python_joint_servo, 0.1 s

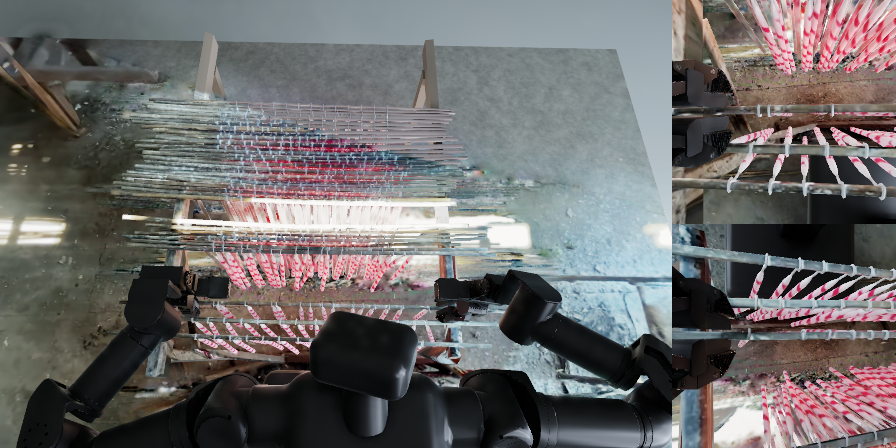R joints 37 -86 -22 -148 -24 48 50, 260 -236 689, 0 34 -94, 100 -1 0, 10. L joints 57 70 45 -139 -17 33 -85, 264 414 701, 0 1 -100, -100 1 0, 10. Camera 18 54 1859, 38 -1 -92, 1 -100 1
right.servo_j([0.646, -1.507, -0.379, -2.587, -0.421, 0.833, 0.872])
right.gripper.move(0.010)
left.servo_j([0.995, 1.218, 0.791, -2.422, -0.305, 0.576, -1.477])
left.gripper.move(0.010)

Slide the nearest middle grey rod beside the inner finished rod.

right.servo_j([0.646, -1.507, -0.380, -2.587, -0.423, 0.834, 0.872])
right.gripper.move(0.000)
left.servo_j([1.003, 1.201, 0.797, -2.434, -0.314, 0.580, -1.485])
left.gripper.move(0.000)
